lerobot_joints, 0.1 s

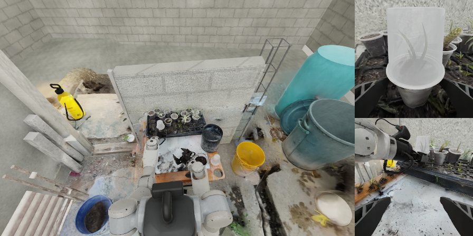R joints -102 -92 90 -112 -16 24 38, 457 -64 142, 78 52 -34, 56 -83 1, 81. L joints 51 -100 -96 -45 16 13 -12, 718 72 122, 90 -26 -35, -27 -96 1, 81. Camera -109 -42 1249, 64 -3 -77, -8 -100 -2
{"right_j1.pos": -101.9, "right_j2.pos": -92.2, "right_j3.pos": 89.9, "right_j4.pos": -111.7, "right_j5.pos": -15.7, "right_j6.pos": 23.8, "right_j7.pos": 37.8, "right_grip.pos": 99, "left_j1.pos": 50.9, "left_j2.pos": -99.8, "left_j3.pos": -96.1, "left_j4.pos": -44.6, "left_j5.pos": 16.3, "left_j6.pos": 12.6, "left_j7.pos": -12.4, "left_grip.pos": 99}

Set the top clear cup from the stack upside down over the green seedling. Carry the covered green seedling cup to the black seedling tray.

{"right_j1.pos": -101.9, "right_j2.pos": -92.2, "right_j3.pos": 89.9, "right_j4.pos": -111.7, "right_j5.pos": -15.7, "right_j6.pos": 23.8, "right_j7.pos": 37.8, "right_grip.pos": 100, "left_j1.pos": 59.9, "left_j2.pos": -100.4, "left_j3.pos": -95.0, "left_j4.pos": -61.3, "left_j5.pos": 17.2, "left_j6.pos": 19.3, "left_j7.pos": -15.4, "left_grip.pos": 100}
